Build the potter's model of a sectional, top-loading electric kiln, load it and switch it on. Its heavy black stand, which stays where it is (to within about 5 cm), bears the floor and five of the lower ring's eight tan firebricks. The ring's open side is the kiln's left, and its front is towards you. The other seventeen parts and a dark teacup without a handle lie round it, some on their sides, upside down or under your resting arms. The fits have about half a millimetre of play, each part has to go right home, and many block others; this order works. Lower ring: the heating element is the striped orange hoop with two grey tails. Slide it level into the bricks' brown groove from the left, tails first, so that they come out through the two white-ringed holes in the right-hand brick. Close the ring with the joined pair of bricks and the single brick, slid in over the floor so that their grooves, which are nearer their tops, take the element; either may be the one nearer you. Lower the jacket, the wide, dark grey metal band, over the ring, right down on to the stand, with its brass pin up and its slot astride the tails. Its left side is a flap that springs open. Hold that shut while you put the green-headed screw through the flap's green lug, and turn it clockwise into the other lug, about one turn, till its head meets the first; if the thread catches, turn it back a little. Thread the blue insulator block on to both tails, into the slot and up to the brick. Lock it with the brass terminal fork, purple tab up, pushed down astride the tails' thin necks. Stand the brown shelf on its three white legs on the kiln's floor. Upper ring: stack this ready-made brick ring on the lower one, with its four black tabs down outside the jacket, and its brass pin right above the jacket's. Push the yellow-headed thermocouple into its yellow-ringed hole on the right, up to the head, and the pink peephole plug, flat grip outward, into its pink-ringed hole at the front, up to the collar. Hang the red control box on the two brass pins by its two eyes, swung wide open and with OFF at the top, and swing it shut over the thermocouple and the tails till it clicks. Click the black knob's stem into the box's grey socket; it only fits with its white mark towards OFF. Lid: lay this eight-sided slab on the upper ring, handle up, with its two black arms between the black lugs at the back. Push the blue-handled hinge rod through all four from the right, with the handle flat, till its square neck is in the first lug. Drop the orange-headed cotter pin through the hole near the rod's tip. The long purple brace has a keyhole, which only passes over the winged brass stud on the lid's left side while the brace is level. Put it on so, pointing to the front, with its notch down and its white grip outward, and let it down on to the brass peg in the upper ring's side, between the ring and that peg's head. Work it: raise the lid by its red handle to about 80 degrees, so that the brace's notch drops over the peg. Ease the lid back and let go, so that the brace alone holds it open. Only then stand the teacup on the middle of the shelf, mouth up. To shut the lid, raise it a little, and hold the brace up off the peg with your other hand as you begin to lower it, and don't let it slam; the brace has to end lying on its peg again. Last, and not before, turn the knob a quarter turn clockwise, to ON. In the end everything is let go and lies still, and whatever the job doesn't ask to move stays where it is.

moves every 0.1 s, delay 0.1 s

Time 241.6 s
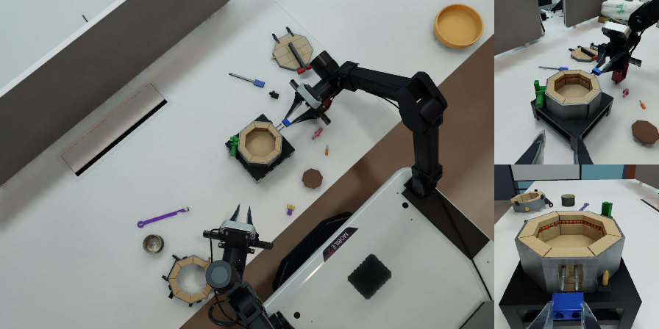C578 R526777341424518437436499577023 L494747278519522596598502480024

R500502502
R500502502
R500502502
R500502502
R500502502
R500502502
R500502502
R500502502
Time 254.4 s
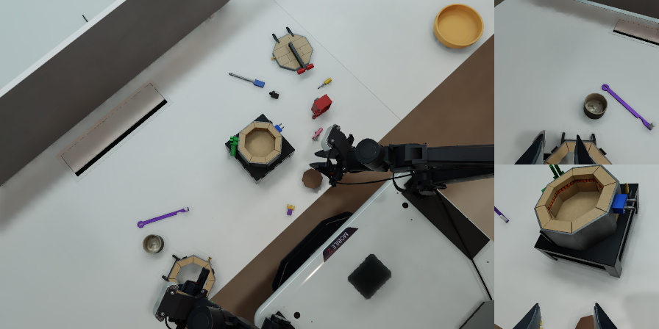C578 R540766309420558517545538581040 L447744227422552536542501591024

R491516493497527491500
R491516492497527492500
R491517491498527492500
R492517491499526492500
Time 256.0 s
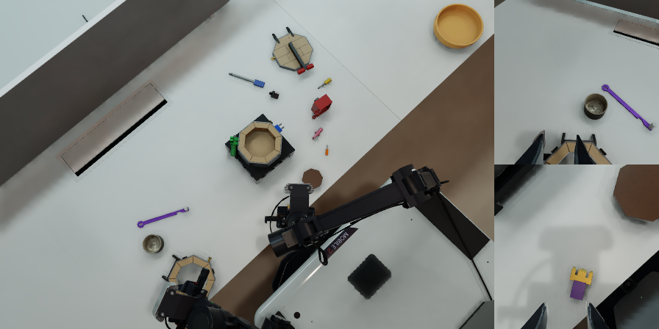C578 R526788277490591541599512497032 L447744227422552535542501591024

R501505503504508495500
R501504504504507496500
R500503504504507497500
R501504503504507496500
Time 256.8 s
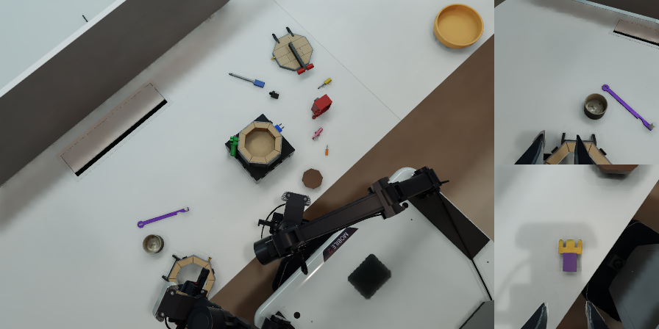C578 R526790271507593536597502477032 L447744227422552535542501591024

R501502510506501499500
R500502511506500499500
R499502511506500500500
R499502511506500500500
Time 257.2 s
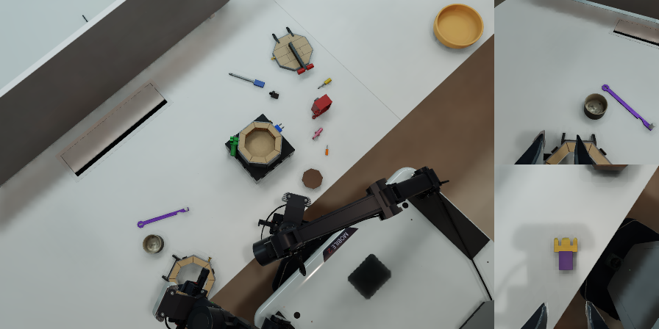C578 R526791270509593536597500475032 L447744227422552535542501591024

R499502511506499500500
R499502511506499500500
R498501510506499500500
R498500510506499500500
R498500511506499500500
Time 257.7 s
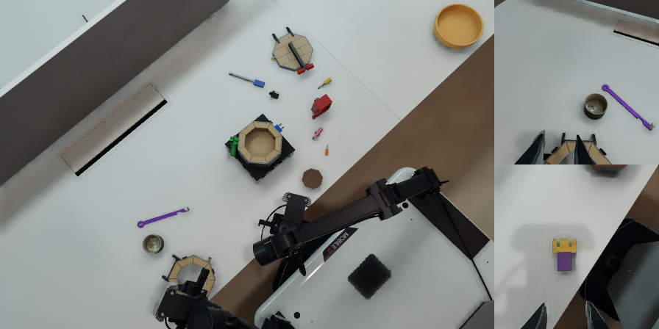C578 R526791270509593536597500475032 L447744227422552535542501591024

R499502511506500500500
R499502511506500500500
R498502511506499500500
R498502511506499500500
R498502511506499500500
R498502511506500500500
R498502511506500500500
R499501510505500500500
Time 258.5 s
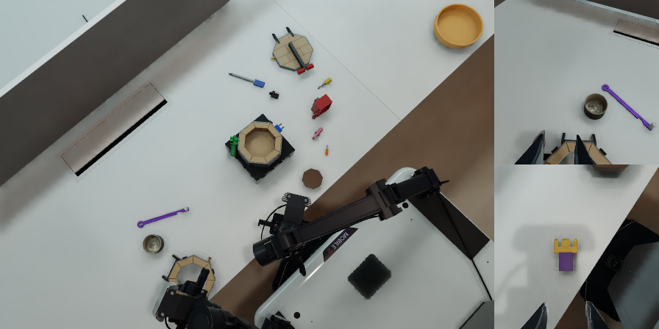C578 R526791270509593537597500476032 L447744227422552535542501591024

R499500510505500500500
R499500509505500500500
R499500509505499500500
R498500509505499500500
R498500509505500500500
R498500509505500500500
R499501509505499500500
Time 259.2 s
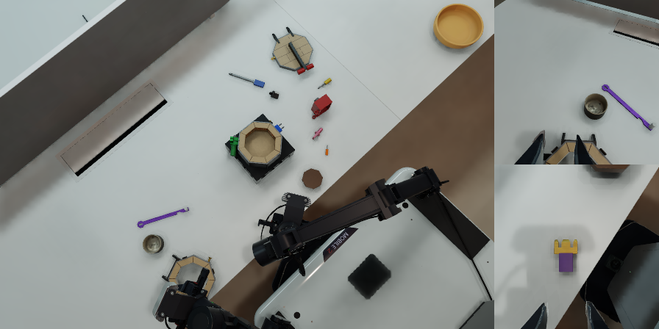C578 R526791271509592537597500476032 L447744227422552535542501591024

R499501509504499500500
R499501509504500501500
R498500509504500501500
R497498508504500501500
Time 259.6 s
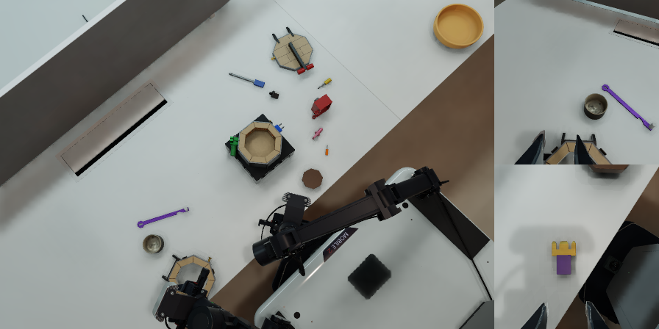C578 R527792271510592538597499476032 L447744227422552535542501591024

R497497508504499501500
R498498509504499501500
R499499509504500500500
R498498509504500501500
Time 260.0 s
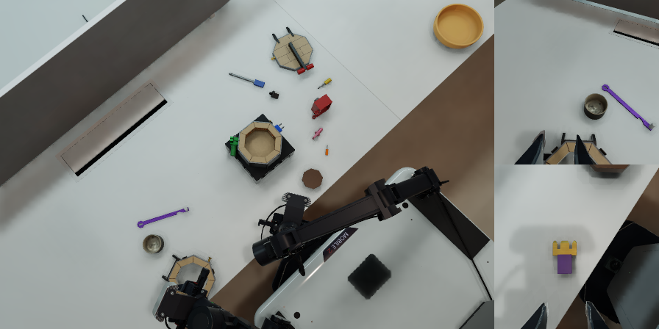C578 R526792271510592537597500475032 L447744227422552535542501591024

R498498508504500501500
R498498508504499501500
R498498508504499501500
R499506515505500501500
R499513520506500501500
R497510518506500501500
R495508516505500502500
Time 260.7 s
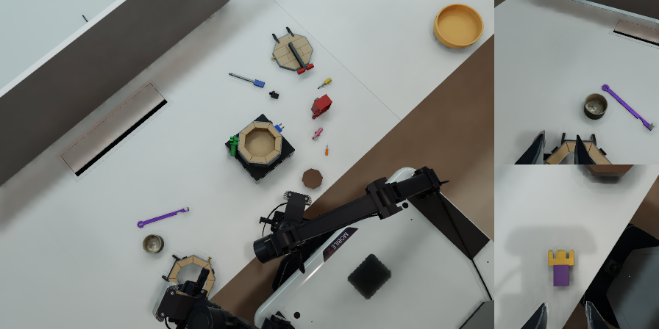C578 R527795273511592539597499475032 L447744227422552535542501591024

R497509515505499502500
R498510515504499501500
R497506513504499502500
R497504512504499502500
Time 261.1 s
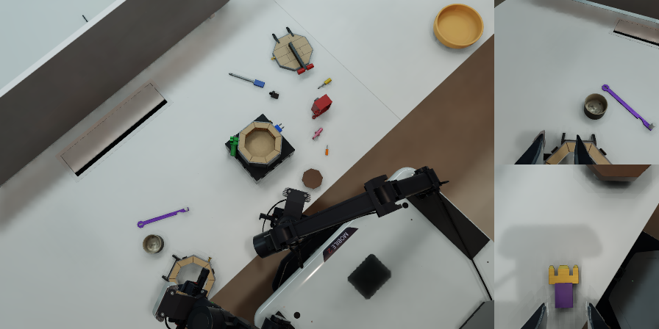C578 R527799276511591539597500474032 L447744227422552535542501591024

R497504511504499501500
R497504512504499501500
R498505512505499501500
R499505512505499501500
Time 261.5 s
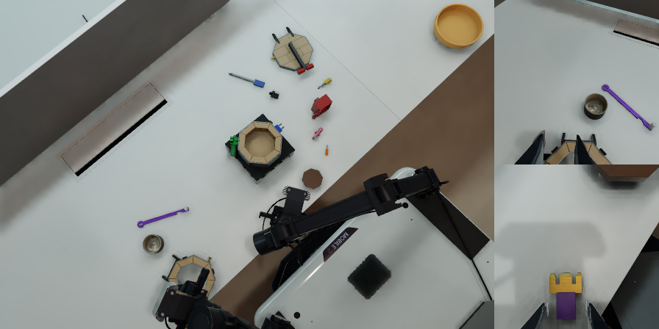C578 R527802277510592539597500474032 L447744227422552535542501591024

R498502510504499501500
R498501510504499501500
R498501509504500501500
R498501509504500500500
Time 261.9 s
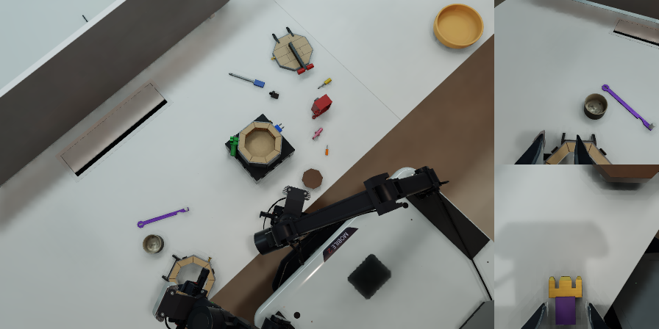C578 R528802277509592539597501475032 L447744227422552535542501591024

R498501509504500500500
R498501509504499500500
R499501509504499500500
R499501508504499500500
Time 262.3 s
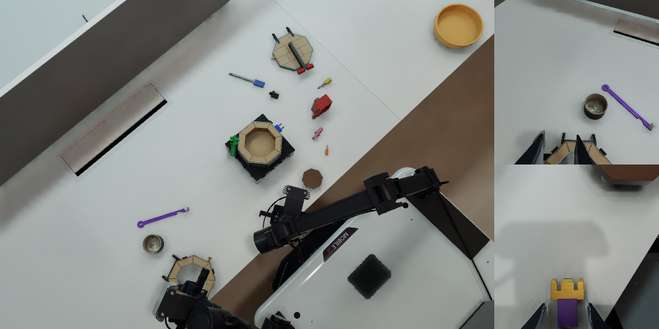C578 R527802278509592539597501474032 L447744227422552535542501591024

R499501508504500500500
R499501508504500500500
R499501508504500500500
R499501508504499500500
R499501508504499500500
R499501507504500500500
R499501506504500500500
R500501506504499500500
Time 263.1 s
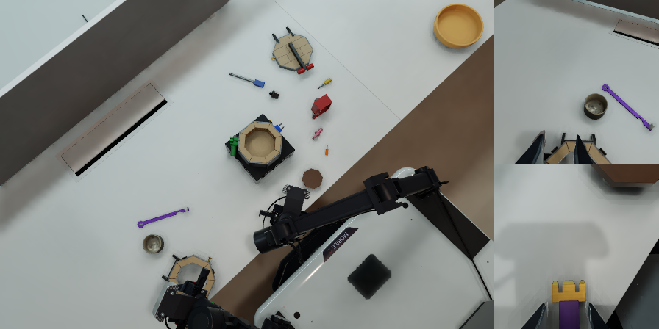C578 R527802278509591540597501475032 L447744227422552535542501591024

R500501506503499500500
R500501506
R500501505
R500501506
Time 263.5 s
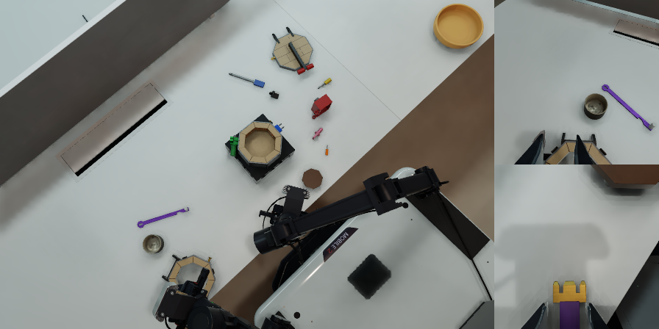C578 R527802279509591541597502475032 L447744227422552535542501591024

R500501506
R500501505
R500501505
R500501506
R500501506
R500501505503500500474
R500501505503500500474
R500501505502500500487
R500501505502500500494
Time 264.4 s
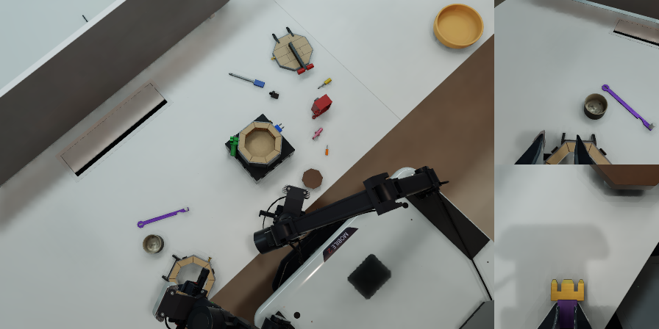C578 R527802279509591541597502475013 L447744227422552535542501591024

R500501505502500500494
R500501505502500500494
R500501505
R500501505
R499501504
R499501503
R500501503
R500501503
R499501503
R499501502
R500486503
R500471504
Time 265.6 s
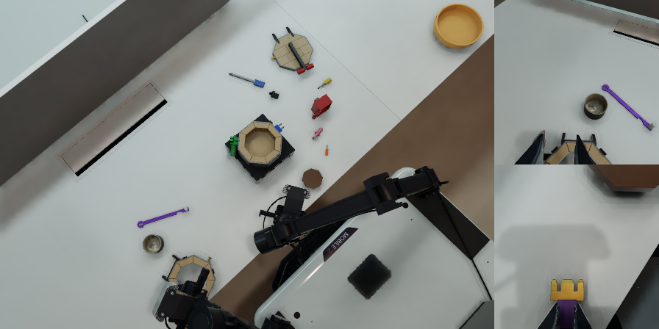C578 R527802279509591541597502475013 L447744227422552535542501591024

R499460513495502504490
R499456522489504508490
R497458527484506510490
R495464526483506511490
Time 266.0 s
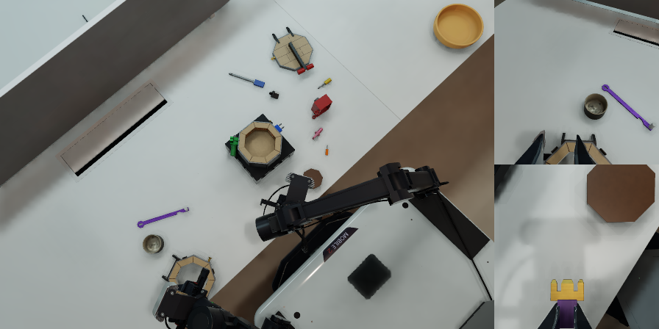C578 R527788285505594533595506470013 L447744227422552535542501591024

R495468523482505511490
R495469522482504511490
R494471523482504511490
R494473523482504512490
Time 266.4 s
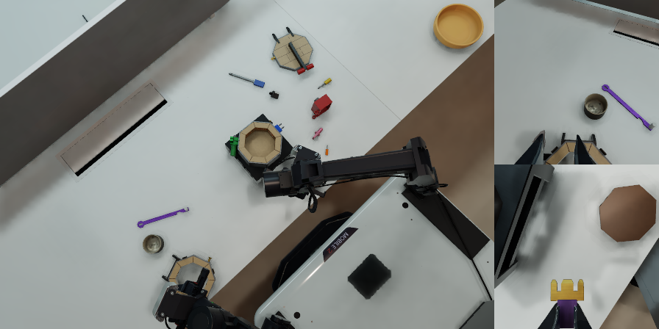C578 R525776296493599512591511459013 L447744227422552535542501591024

R494476522482504512490
R494477523482504513490
R493481522482504513490
R492482522483504513490
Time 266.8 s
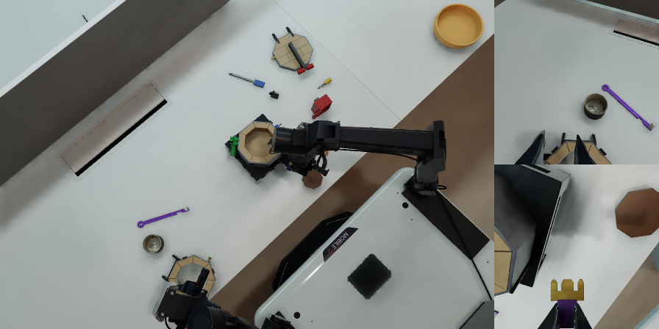C578 R524767307479597491585513449013 L447744227422552535542501591024

R492484523483504513490
R492485522482504513490
R492488522482504514490
R492490523482504514490
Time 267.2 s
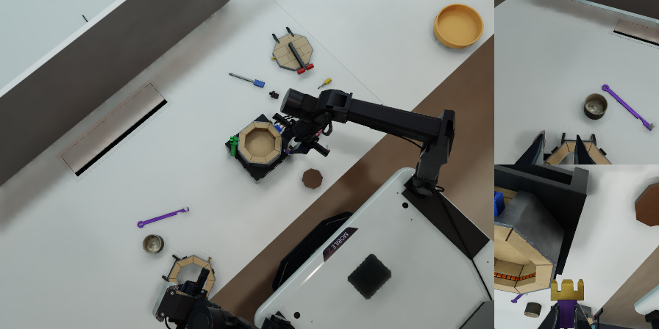C578 R523763317465590474578513439013 L447744227422552535542501591024

R492492523482504514490
R491494523482504514490
R491499523482504514490
R491501523483504514490
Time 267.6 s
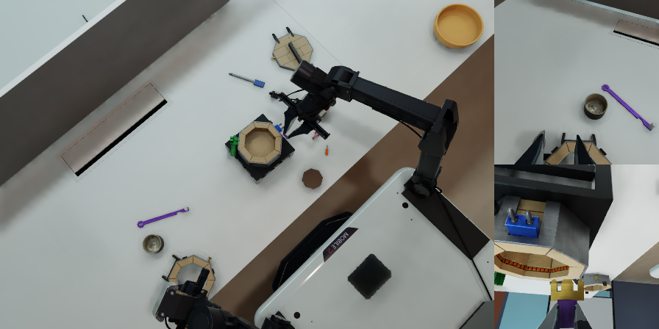C578 R522762328449576459571509430013 L447744227422552535542501591024

R493498513489502510490
R493498511490502509490
R493499511490502510490
R494502513489502509490
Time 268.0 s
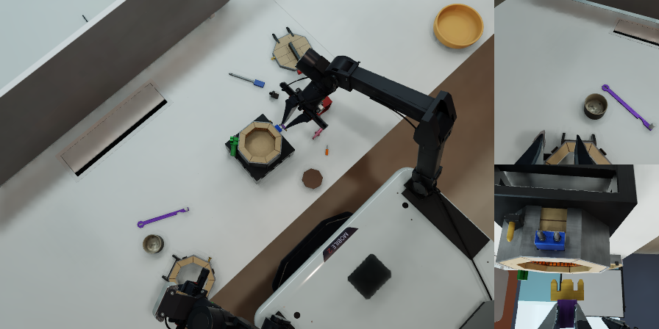C578 R520764334439564452566506425013 L447744227422552535542501591024

R495500511492502508490
R495499505494500506490
R495500501496500505490
R496502501497500504490
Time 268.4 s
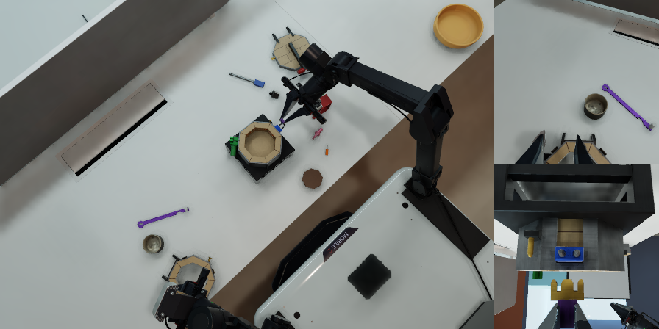C578 R520766339434556449563504422013 L447744227422552535542501591024

R496501501497500504490
R496501502497499504490
R497502502496500504490
R497500500497499504490
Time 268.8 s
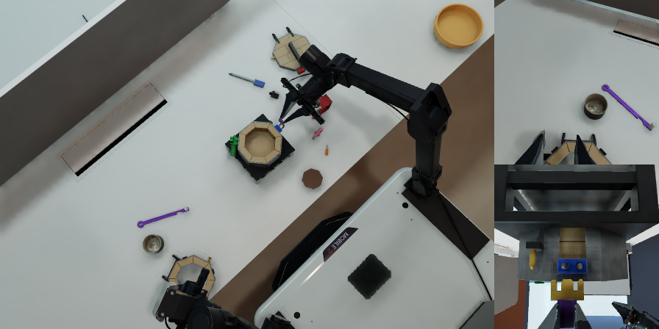C578 R520769339433554449562503422013 L447744227422552535542501591024

R497496499498499504490
R497495498499499503490
R497494498499499503490
R497494499499499503490
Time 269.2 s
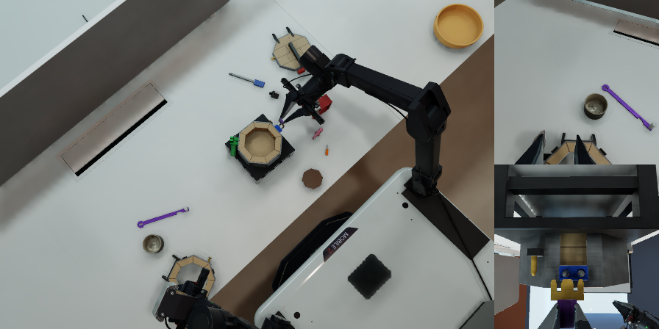C578 R520770340433553448562502422013 L447744227422552535542501591024

R497495499499499503490
R497494499
R497494499
R497494498
R497495498
R497494499
R497494499
R497494498
R497494498
R497494499
R497495499
R497494499
R497494499
R497494498
R497494498
R497495499
R497494499
R497494499
R497494498
R497494498
R497493496498500503490
R497492494497500503490
R497491494497500503490
R497490495498500504490
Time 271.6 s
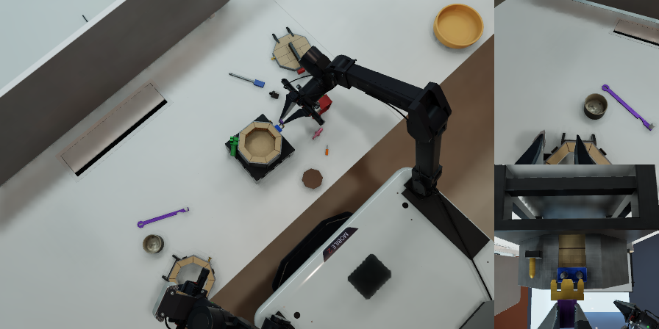C578 R520770339432553448561501421013 L447744227422552535542501591024

R497491497499499504490
R497491498499499503490
R497492498499499503490
R497492498499499503490
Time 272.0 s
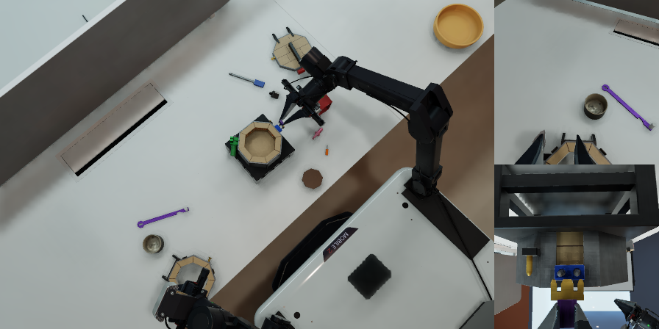C578 R520770339432552449561501421013 L447744227422552535542501591024

R497492498499499503490
R497492498499499503490
R497492498499499503490
R497492498499499503490
R497492498499499503490
R498494498499499503490
R499496499
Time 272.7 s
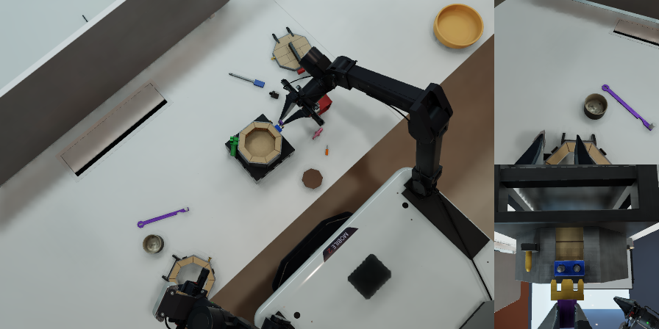C578 R519768338431551448561502421013 L447744227422552535542501591024

R499497500
hold
hold
hold
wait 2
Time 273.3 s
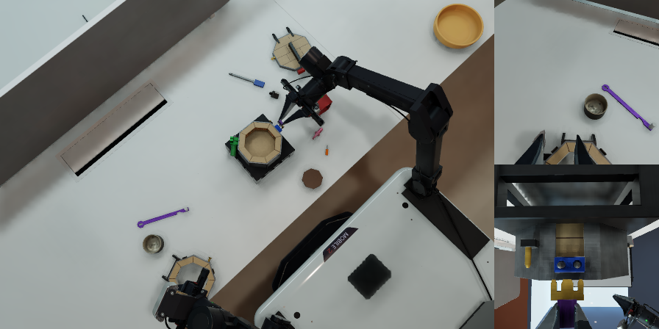C578 R519768338431550447562502421013 L447744227422552535542501591024

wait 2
R501502500
R502503500
R502503500
R501502499
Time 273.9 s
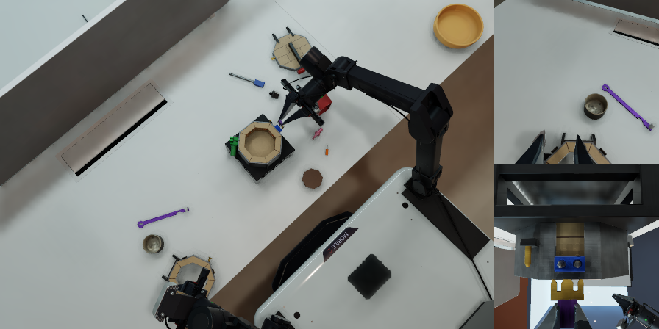C578 R519768338431550447562502421013 L447744227422552535542501591024

R501502499
R501502499
R501502499
hold
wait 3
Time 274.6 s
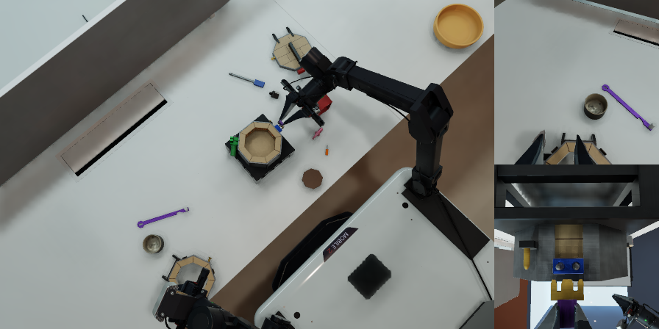C578 R519768338431550447562502421013 L447744227422552535542501591024

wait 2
R500503500
R500506500
R499505499
R497504498
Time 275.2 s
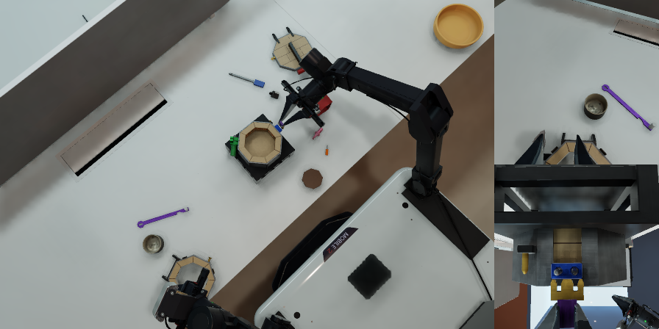C578 R519769338431550447562502421013 L447744227422552535542501591024

R498505499
R499507500
R500507501
R500506501
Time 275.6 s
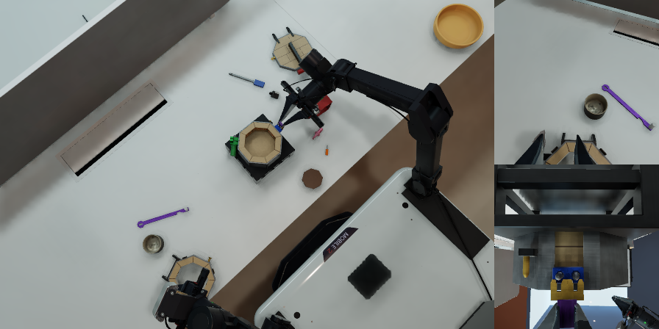C578 R519770338430549448562503421013 L447744227422552535542501591024

R501506501
R501505501
R501505501
R502505501
R502505501
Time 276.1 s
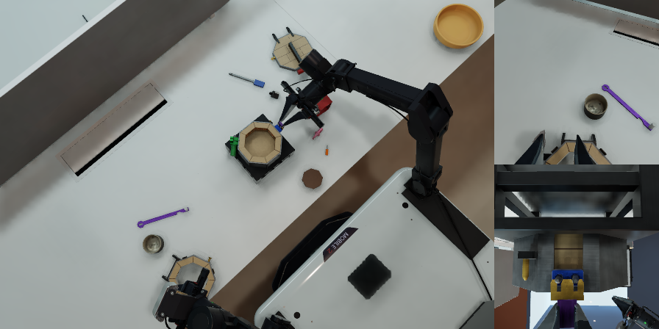C578 R519771338431549447562503421013 L447744227422552535542501591024

R502506502
R501505500
R500506499
R499506499
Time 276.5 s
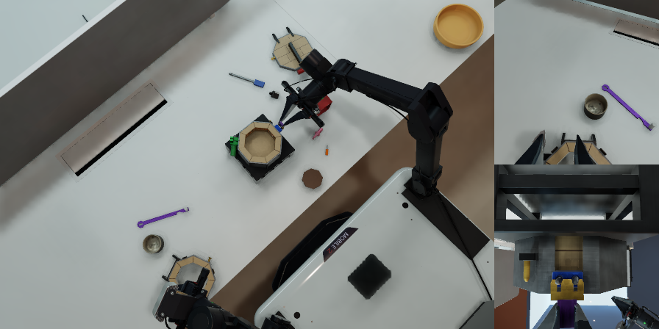C578 R519771338430549447562503421013 L447744227422552535542501591024

R499506499
R499509499500500497490
R499512497500500496490
R500513497500500495490
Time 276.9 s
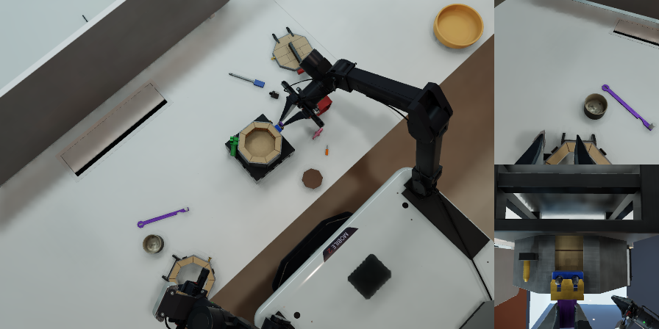C578 R519771338430548447562504422013 L447744227422552535542501591024

R500512498500500496490
R500507499
R501507499
R501507499
R501507499499500497490
R501507498499500497490
R501507499499500497490
R501507499499500497490
R501507499499500497490
R501507498499500497490
R501507498499500497490
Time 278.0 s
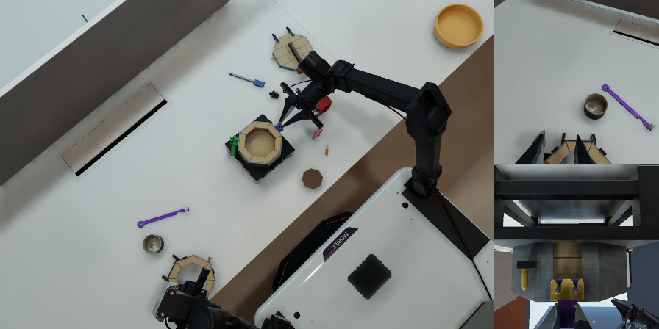C578 R519772338431550447562503422013 L447744227422552535542501591024

R501506499
R501506499
R501507498
R501507499
R501506499
R501506499
R501506498
R501506499
R501507499
R501507498
R501506499
R501506499
R501506498
R501506498
R501507499
R501507499
R500504499500500499490
R500502499
R500503499500500499523
R500503499500500499523
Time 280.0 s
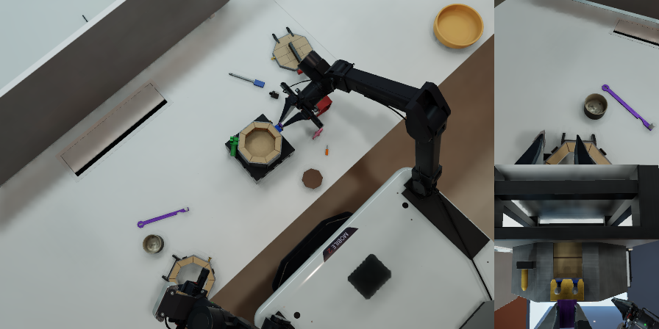C578 R519773338431549447562502422016 L447744227422552535542501591024

R500503500500500500517
R500502501
hold
hold
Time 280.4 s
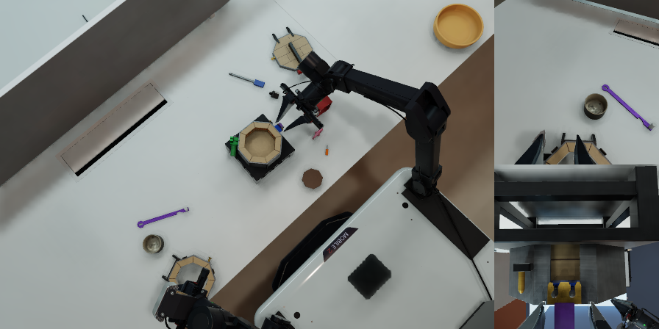C578 R519773337432549446562502422035 L447744227422552535542501591024

hold
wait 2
R507496506
R514492511
R520490510503498499500
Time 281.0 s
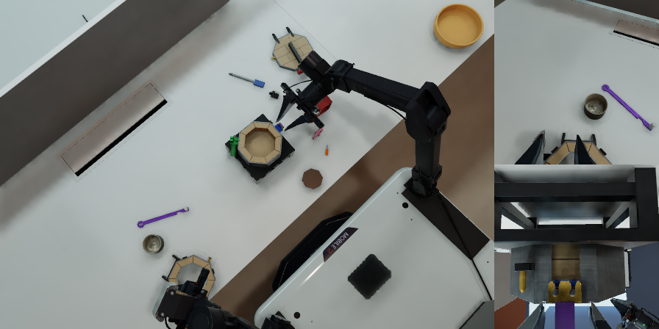C578 R520772338432550447562502422035 L447744227422552535542501591024

R521491505506495499500
R519498494512491497505
R518503487517489497505
R517505484519487497505
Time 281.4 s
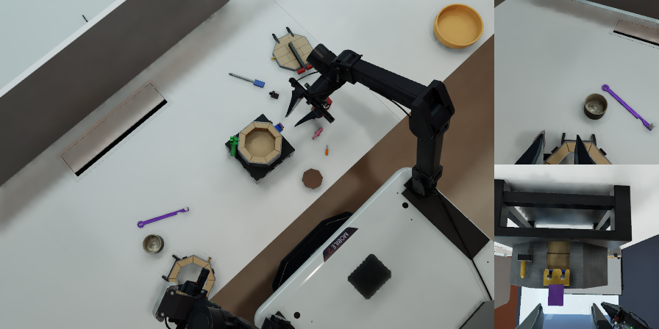C578 R527771339436556447567507426038 L447744227422552535542501591024

R516507484518487496500
R516508484518487496505
R516508484519487496500
R515507485519487496505
